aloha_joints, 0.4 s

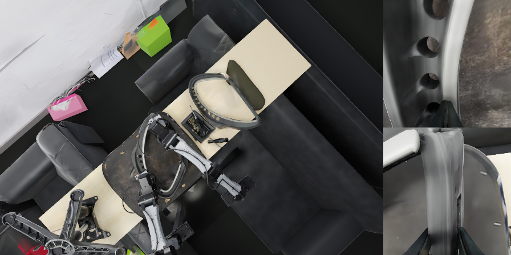R joints 15 142 145 -68 4 15, 555 -89 130, 42 5 -91, 0 -100 -5, 22. L joints -17 99 78 -59 -2 -15, 340 132 108, 18 -1 -98, -3 -100 0, 0. Camera 373 -160 1466, 6 -5 -100, -60 -80 0
[-0.304, 1.732, 1.366, -1.033, -0.042, -0.264, 0.00, 0.270, 2.485, 2.532, -1.183, 0.064, 0.264, 0.22]

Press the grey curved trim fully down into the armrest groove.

[-0.323, 1.652, 1.370, -1.053, -0.043, -0.284, 0.00, 0.265, 2.456, 2.466, -1.143, 0.035, 0.265, 0.12]
